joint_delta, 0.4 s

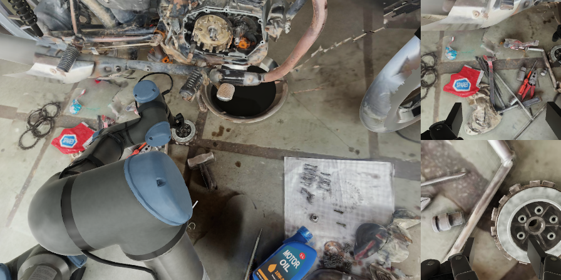R joints -59 -125 -100 -45 90 -14, 600 -10 66, 0 0 -100, 69 -72 0, 59. L joints -44 -53 -110 -84 71 41, 372 282 528, 50 4 -86, 1 -100 -4, 88. Camera 249 -377 971, 36 21 -91, 25 -96 -12

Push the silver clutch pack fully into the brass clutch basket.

R490462527512500490499
